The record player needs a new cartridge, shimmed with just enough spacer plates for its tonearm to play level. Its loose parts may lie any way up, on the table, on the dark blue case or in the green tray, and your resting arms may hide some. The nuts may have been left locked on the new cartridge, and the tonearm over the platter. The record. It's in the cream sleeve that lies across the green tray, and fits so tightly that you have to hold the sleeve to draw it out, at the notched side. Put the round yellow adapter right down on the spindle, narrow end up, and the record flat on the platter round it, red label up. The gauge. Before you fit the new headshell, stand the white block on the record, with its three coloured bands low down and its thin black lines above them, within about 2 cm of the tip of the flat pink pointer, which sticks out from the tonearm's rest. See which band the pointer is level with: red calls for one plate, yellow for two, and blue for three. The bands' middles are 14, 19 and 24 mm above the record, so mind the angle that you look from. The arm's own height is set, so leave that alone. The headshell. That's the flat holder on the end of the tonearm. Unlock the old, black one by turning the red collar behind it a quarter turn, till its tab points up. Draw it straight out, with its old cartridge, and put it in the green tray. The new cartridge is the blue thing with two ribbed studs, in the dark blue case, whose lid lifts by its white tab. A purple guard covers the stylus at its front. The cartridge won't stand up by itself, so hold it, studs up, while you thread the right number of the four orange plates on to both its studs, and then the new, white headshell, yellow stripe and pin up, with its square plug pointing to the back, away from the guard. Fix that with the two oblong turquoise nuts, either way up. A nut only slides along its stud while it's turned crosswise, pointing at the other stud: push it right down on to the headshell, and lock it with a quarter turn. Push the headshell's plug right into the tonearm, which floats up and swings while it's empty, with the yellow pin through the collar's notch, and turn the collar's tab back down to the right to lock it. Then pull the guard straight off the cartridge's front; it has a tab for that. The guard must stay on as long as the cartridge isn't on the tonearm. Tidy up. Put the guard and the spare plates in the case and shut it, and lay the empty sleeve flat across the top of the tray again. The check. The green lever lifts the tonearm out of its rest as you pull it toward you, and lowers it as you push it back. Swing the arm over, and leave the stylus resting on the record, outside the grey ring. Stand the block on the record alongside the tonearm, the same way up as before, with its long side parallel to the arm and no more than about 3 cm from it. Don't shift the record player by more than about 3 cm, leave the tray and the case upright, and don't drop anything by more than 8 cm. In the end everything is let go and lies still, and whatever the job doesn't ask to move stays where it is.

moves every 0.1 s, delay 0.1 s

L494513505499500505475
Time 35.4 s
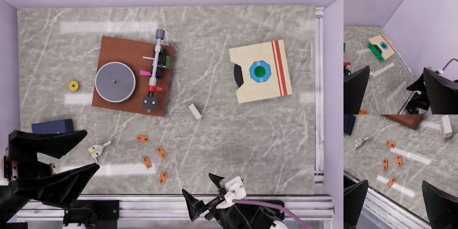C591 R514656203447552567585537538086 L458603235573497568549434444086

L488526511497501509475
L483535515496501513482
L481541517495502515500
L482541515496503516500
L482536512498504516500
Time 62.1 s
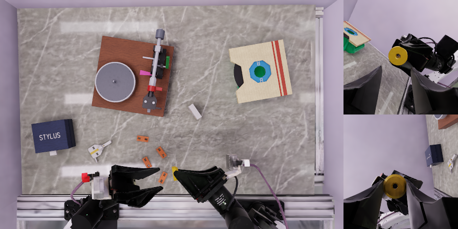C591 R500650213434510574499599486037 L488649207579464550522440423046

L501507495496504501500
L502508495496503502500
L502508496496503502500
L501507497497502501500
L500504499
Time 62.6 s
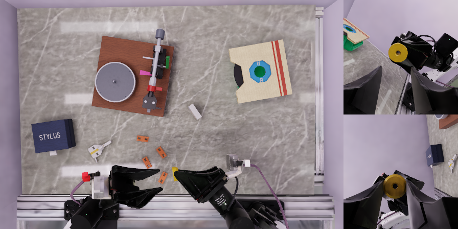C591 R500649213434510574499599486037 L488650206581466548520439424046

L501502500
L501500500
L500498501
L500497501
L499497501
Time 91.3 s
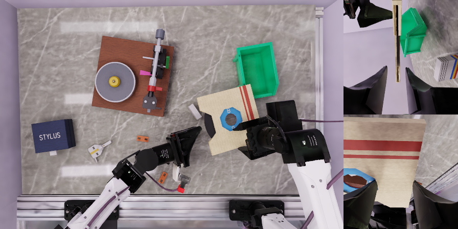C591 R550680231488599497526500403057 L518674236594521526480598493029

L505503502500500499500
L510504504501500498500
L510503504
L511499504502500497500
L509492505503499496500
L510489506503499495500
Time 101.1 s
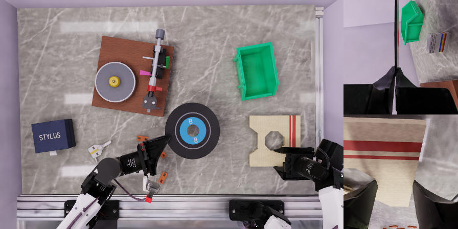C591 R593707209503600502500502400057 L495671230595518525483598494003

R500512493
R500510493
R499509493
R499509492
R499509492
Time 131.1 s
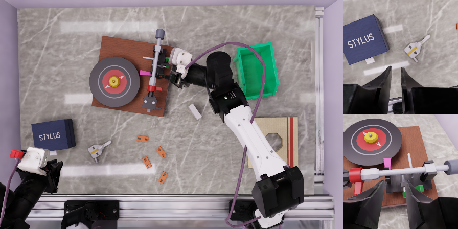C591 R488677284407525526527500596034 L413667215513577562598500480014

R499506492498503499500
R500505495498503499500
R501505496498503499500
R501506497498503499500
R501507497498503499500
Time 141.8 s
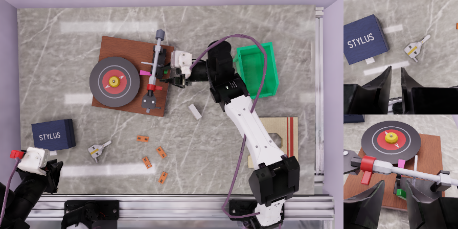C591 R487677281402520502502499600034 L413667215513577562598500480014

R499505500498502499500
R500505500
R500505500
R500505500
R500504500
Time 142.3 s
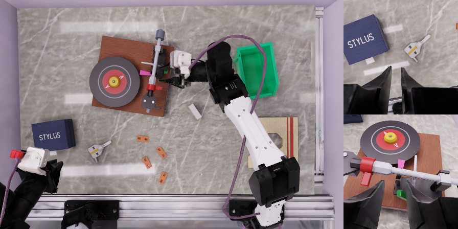C591 R486677281402521504504500600034 L413667215513577562598500480014

R500504500
R506502501
R512500501
R517499501
R521498501
R526497501
R529495501
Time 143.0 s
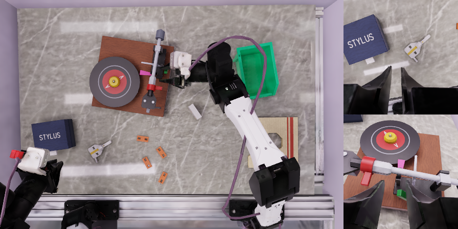C591 R487677281402521504503498600034 L413667215513577562598500480014

R533492500496501501500
R535491499494503502500
R530492498490507507500
R523493496486510510500
R513489500487514514500
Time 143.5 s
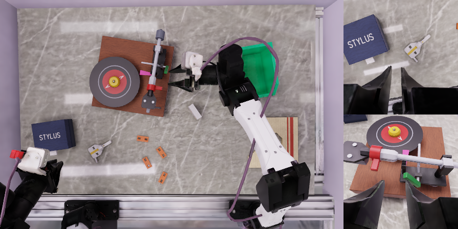C591 R495680275402521504507514599034 L413667215513577562598500480014

R507476508493516517500
R504464514497519519490
R504457518500521519490
R504456519500522519492
R503457517499522519500
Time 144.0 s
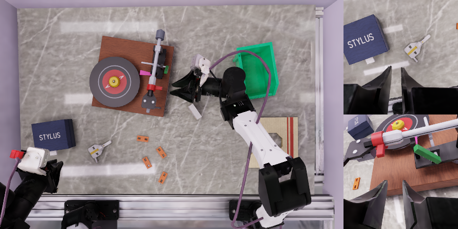C591 R495685271402512516519540590024 L413667215513577562598500480014

R502459515498522519500
R503462515498523520500
R504462515498523520500
R506462516498524520500
R507462516497524520500
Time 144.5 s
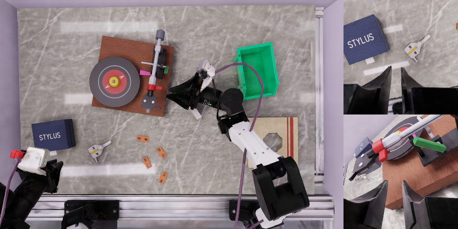C591 R493684268406504533529561574024 L413667215513577562598500480014

R507461516497525520500
R508460516497525520500
R508460515497525519500
R509461515497525519500
R510461516497525520500
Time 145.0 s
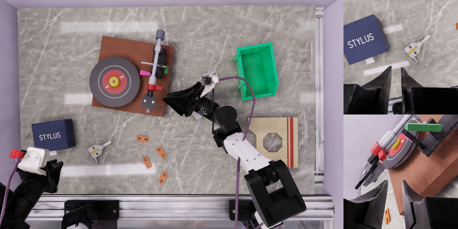C591 R492685265415502552533579551024 L413667215513577562598500480014

R511462516497526520500
R512464516496526520500
R513464515496526520500
R513462515496526520500
R513463515495526520500
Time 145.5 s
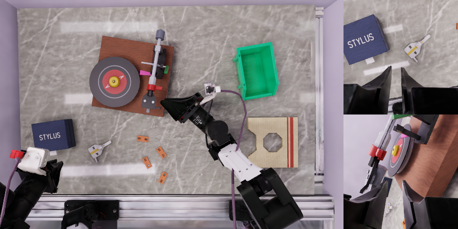C591 R490686262428504569530592526024 L413667215513577562598500480014

R513464515495526520500
R514467514493526520500
R515472514492526519500
R515476514490526519500
R515478514489526518500
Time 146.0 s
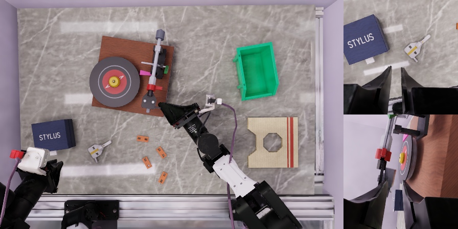C591 R489683259443507582518598504024 L413667215513577562598500480014

R514479518492523516500
R514481522494521513500
R513482526496519511500
R511480528498517510500
R507473526502513509500
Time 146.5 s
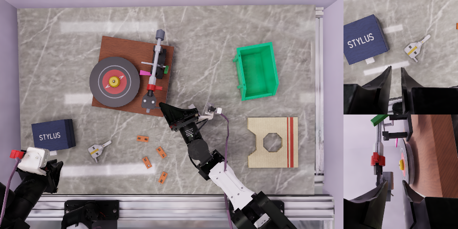C591 R489685259457517589506599484024 L413667215513577562598500480014

R506470523506510508500
R507471521507509506500
R507470520509508505500
R506470519509507504500
R506469519509507504500
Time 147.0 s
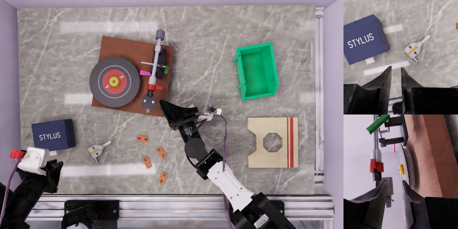C591 R490685261462520590501598479024 L413667215513577562598500480014

R505472517509506504500
R505479512507504503500
R505486507505503501500
R504493504503501500500
R503496502
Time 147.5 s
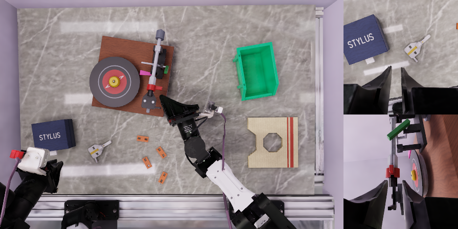C591 R490679264466512593497599486024 L413667215513577562598500480014

R500498500
hold
R498500499
R498501499
R498501499
R498501499
R498501499
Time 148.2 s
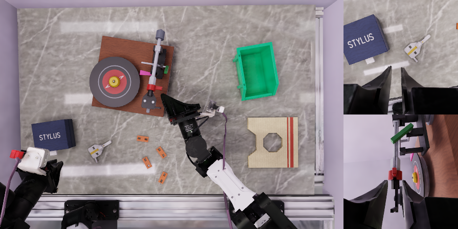C591 R491678265466511593497599488024 L413667215513577562598500480014

hold
hold
hold
hold
R498500504
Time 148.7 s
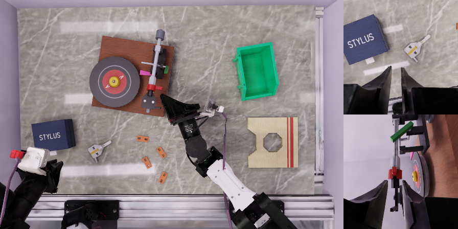C591 R490678265465511593497599488024 L413667215513577562598500480014

R496500509499500498500
R497501509
R498507510498500497500
R499514508497500496500
R498517508496500495500
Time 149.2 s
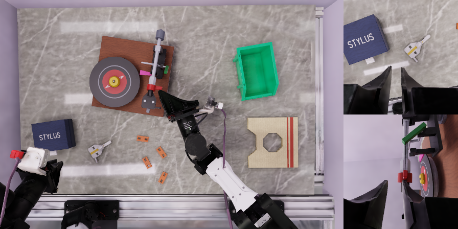C591 R489673268465508593495599490024 L413667215513577562598500480014

R497518507496500495500
R497522507496500495500
R497526508495500495500
R498528508495500495500
R499528506495500495500
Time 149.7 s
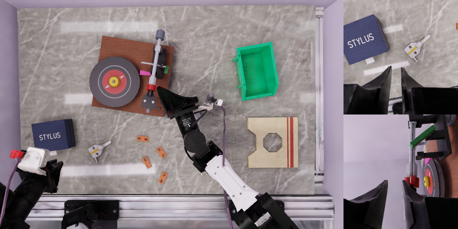C591 R488671270465506594494599491024 L413667215513577562598500480014

R500527504495500495500
R499526502495500495500
R499525502495500495500
R500525501495500495500
R500526501495500495500
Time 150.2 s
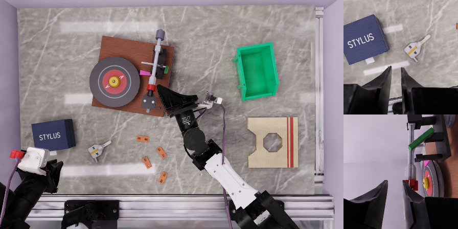C591 R488672271465507594495599491024 L413667215513577562598500480014

R500524501496500495500
R501521500496500496500
R501520499496500496500
R502520499496500495500
R502520498495500495500
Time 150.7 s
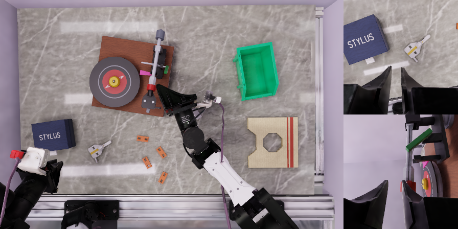C591 R488673272465506594494599491023 L413667215513577562598500480014

R502520498495500495500
R502519498495500495500
R502519498495500495500
R502518498496500496500
R501517498496500496500
R502517498496500496500
R502517498496500496500
R502517498496500496500
R502517498496500496500
R502517498496500496500
R501517498496500496500
R502517498496500496500
R502517498496500496500
R502517498496500496477
R501517498496500496477
R502513498497501497486
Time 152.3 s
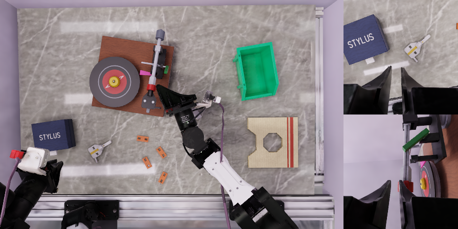C591 R487676272465509593496599489000 L413667215513577562598500480014

R502506499
R502506499
R502506499
R502503499498500491500
R501501499497500483500
R501499499496500476500
R500497500495500471500
R500495501495500470500
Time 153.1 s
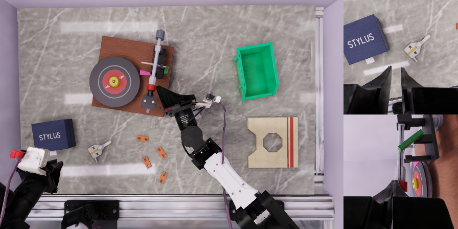C591 R487676272465515593508599487000 L413667215513577562598500480014

R500493502496501470500
R501492502497501470500
R501491501497501470500
R500490500498500470500
R500489499498500470500
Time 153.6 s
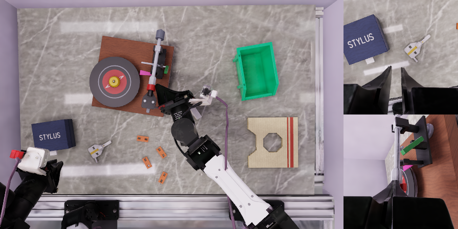C591 R487675273472531591540590482000 L413667215513577562598500480014

R499487499499499470500
R498487499499499471500
R497486500500499472500
R495485500501499473500
R494484501501499473500
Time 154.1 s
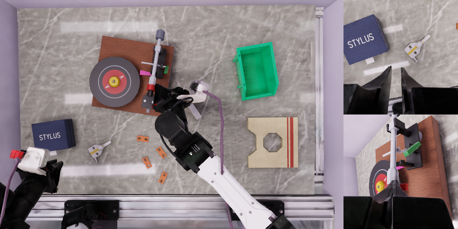C591 R486674273483543589570569480000 L413667215513577562598500480014

R493484501501499474500
R492484501501498475500
R491484501502498476500
R489483501502497477500
R487483501502497477500
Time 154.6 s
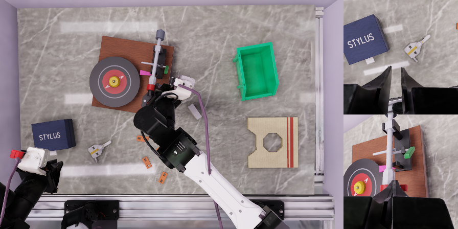C591 R486674273498550587590538479000 L413667215513577562598500480014

R486483501502497478500
R484482500502496479500
R482481499503495480500
R481480498503495481500
R481480498504496489500
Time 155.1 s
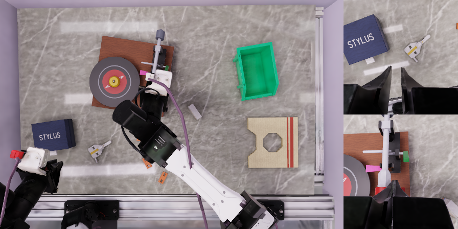C591 R485674275514551585598502482000 L413667215513577562598500480014

R482479498504497498500
R482480498505497505500
R481479498505498509500
R481479499505498509500
R480479499505498510500
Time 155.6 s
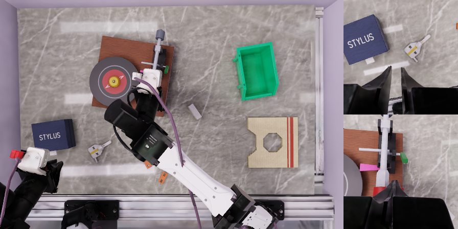C591 R485674274519550585598489484000 L413667215513577562598500480014

R481480499505498510500
R482481500505498510500
R485483502505499510500
R488484504505500510500
R492484507505501509500
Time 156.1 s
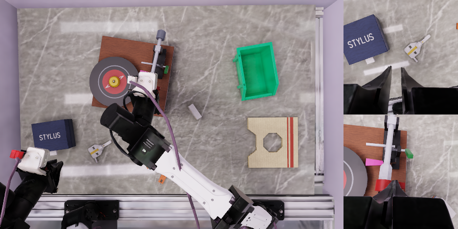C591 R482674272517550585599489487000 L413667215513577562598500480014

R496484508505502507500
R499485508505502506500
R501487507505502504500
R504492505503502501500
R506495503
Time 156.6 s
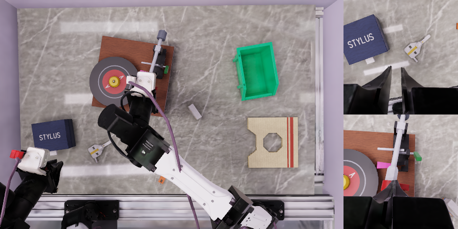C591 R479671273512549587599498487000 L413667215513577562598500480014

R508497501
R507497500
R506497499
R506497500
R506497499
R506498499
R505498499
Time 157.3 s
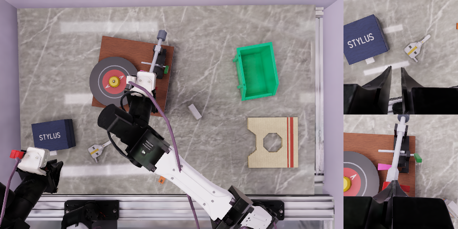C591 R479670274513548587599498486000 L413667215513577562598500480014

R504498499
R503498499
R502499499
R502499500
hold
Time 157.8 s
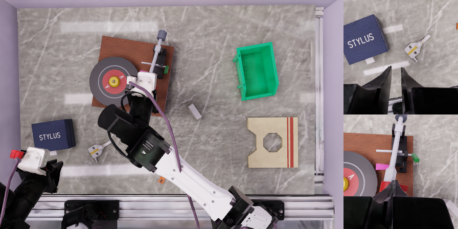C591 R480670273514548587599497486000 L413667215513577562598500480014

hold
hold
R500502501
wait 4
R504498500500500502500
R509495499500500504500
R510495500502501512500
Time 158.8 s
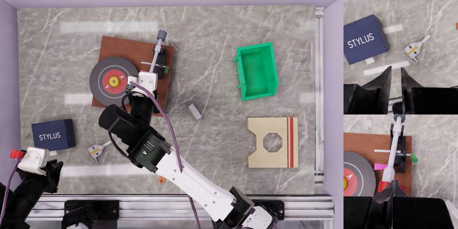C591 R481671273515548586599496486000 L413667215513577562598500480014

R507491502504501521500
R499490504506501529500
R491491506507501534500
R486494507507501536540
R484498506506501536540
